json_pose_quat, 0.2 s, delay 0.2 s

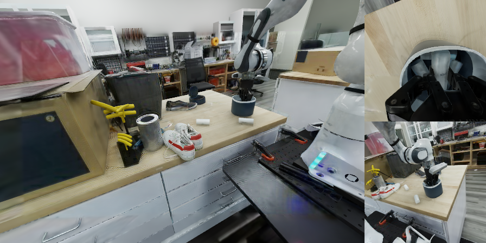R 487 -129 61, -1 -2 -100, -93 36 0, 30. Camera -99 557 407, 82 -32 -47, -41 -91 -9
{"arm": {"position": [0.487, -0.129, 0.061], "rotation": [0.009, 0.567, -0.824, 0.008], "gripper": 0.030}}

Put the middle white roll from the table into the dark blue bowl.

{"arm": {"position": [0.490, -0.124, 0.060], "rotation": [0.001, 0.567, -0.824, 0.000], "gripper": 0.000}}
